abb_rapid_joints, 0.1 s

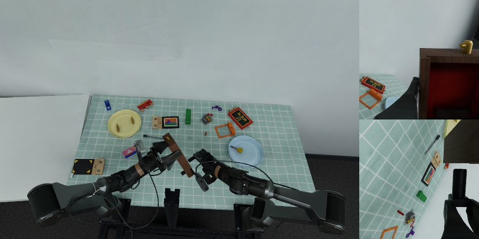R joints 68 61 -35 -55 27 -34, 187 -50 215, 60 54 -59, 35 48 80, 17. L joints -51 60 -11 4 -59 -38, 181 55 303, 56 -79 23, -75 -38 54, 86. Camera -141 30 1025, 53 1 -85, 6 -100 3
T_ROB_R: MoveAbsJ [68.3,61.0,-34.6,-54.8,27.1,-34.1], vmax, fine, tool0;
T_ROB_R: g_MoveTo 17.3;
T_ROB_L: MoveAbsJ [-51.3,60.3,-10.5,3.9,-59.5,-38.2], vmax, fine, tool0;
T_ROB_L: g_MoveTo 86.0;

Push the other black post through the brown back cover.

T_ROB_R: MoveAbsJ [68.2,60.9,-35.1,-54.2,27.4,-34.4], vmax, fine, tool0;
T_ROB_R: g_MoveTo 3.4;
T_ROB_L: g_MoveTo 73.9;
